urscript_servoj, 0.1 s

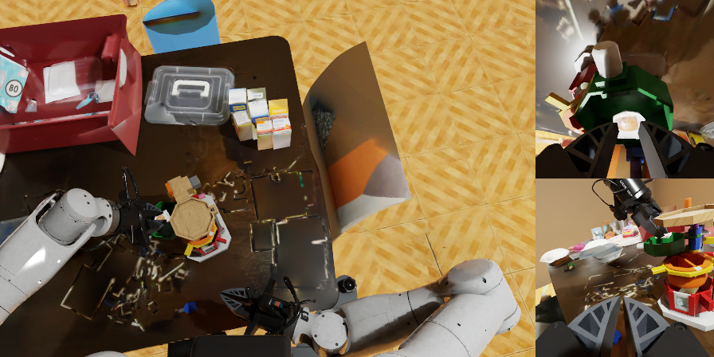R joints -25 -39 -46 -130 46 -27 -30, 193 70 159, 36 91 -20, 89 -40 -22, 4. L joints 24 -5 -8 -112 131 -36 39, 383 245 169, 25 -46 -85, 86 51 -2, 27. Camera 69 -40 1194, 38 2 -92, 1 -100 -1
servoj([-0.4385, -0.6875, -0.8071, -2.2748, 0.7993, -0.4678, -0.5293]) # right
rq_move(244) # right
servoj([0.4164, -0.0922, -0.1479, -1.9566, 2.2801, -0.6251, 0.6815]) # left
rq_move(177) # left

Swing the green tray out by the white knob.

rq_move(246) # right
servoj([0.4254, -0.1024, -0.1407, -1.9492, 2.2781, -0.6162, 0.6720]) # left
rq_move(255) # left
